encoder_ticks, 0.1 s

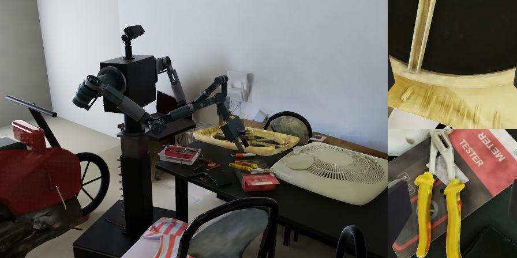R joints -42 110 66 -58 -15 82 39, 665 -47 197, 55 -8 -83, -15 -99 -1, 63. L joints -110 -88 102 -114 -10 133 -17, 431 411 161, 0 -2 -100, 0 -100 2, 80. Camera 979 -1680 897, -32 88 -34, 94 34 0
1574,3296,2795,1389,1878,2987,2492,63,799,1042,3210,749,1940,3559,1850,80

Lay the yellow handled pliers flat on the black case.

1614,3288,2745,1467,1918,2950,2546,63,799,1042,3210,749,1940,3559,1850,80
